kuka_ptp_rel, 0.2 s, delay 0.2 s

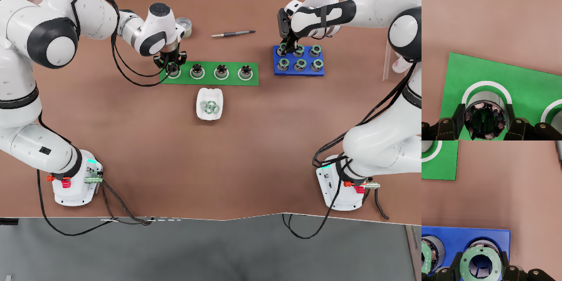R joints -12 30 27 -120 -1 148 -80, 562 -328 47, -2 23 -97, 100 8 0, 47. L joints -27 28 -11 -121 8 148 -55, 454 174 30, -1 0 -100, 21 -98 0, 47. Camera -238 3 1142, 31 -1 -95, 2 -100 1

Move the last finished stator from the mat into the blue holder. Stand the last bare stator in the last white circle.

R: PTP_REL {A1 0.02, A2 0.09, A3 -0.04, A4 -0.02, A5 -0.04, A6 0.10, A7 -0.02}
R: GRIP(7.2)
L: GRIP(6.8)
